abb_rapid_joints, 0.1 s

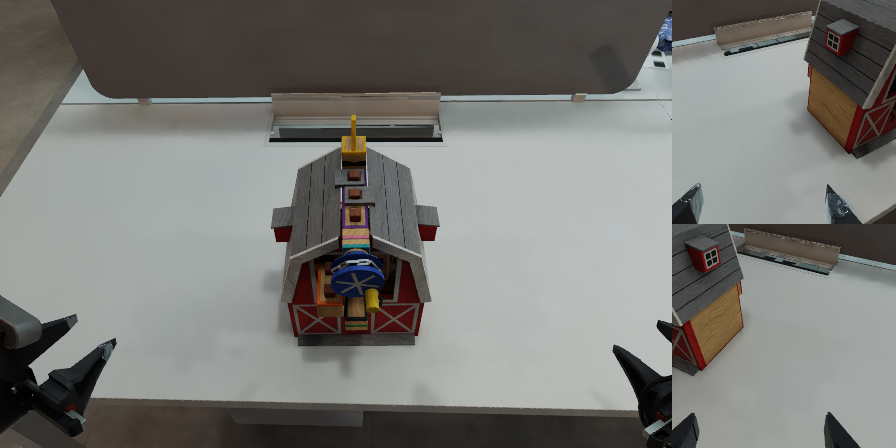R joints -40 40 34 -33 -62 -36, 241 -302 214, 84 44 -30, 46 -89 0, 59. L joints 34 39 32 -28 58 30, 245 296 217, 84 -45 -30, -47 -88 0, 59. Camera -1 -1 701, 64 4 -77, 2 -100 -3
T_ROB_R: MoveAbsJ [-40.0,39.5,34.3,-33.1,-61.7,-35.5], vmax, fine, tool0;
T_ROB_R: g_MoveTo 59.4;
T_ROB_L: MoveAbsJ [34.4,39.0,32.5,-27.6,57.8,30.3], vmax, fine, tool0;
T_ROB_L: g_MoveTo 59.4;

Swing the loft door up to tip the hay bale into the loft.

Stop;
